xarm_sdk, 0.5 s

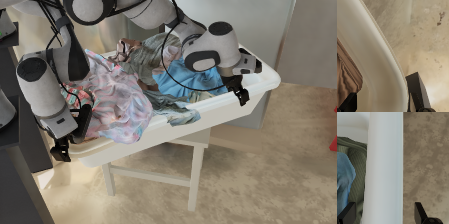R 833 -351 199, 39 7 -92, 9 -100 -4, 73. L 194 -381 177, 7 11 -99, -44 -89 -14, 68. Camera 250 -1094 901, 28 70 -65, 93 -36 1
right.set_servo_cartesian([832.5, -351.2, 199.0, -177.8, -23.1, 4.3])
right.set_gripper_position(702)
left.set_servo_cartesian([193.6, -381.1, 177.0, -172.2, -0.8, -26.3])
left.set_gripper_position(650)

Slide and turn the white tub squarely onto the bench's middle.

right.set_servo_cartesian([843.0, -351.1, 194.3, -178.1, -25.0, 4.8])
left.set_servo_cartesian([198.7, -392.0, 168.2, -172.4, -3.1, -26.2])
left.set_gripper_position(644)
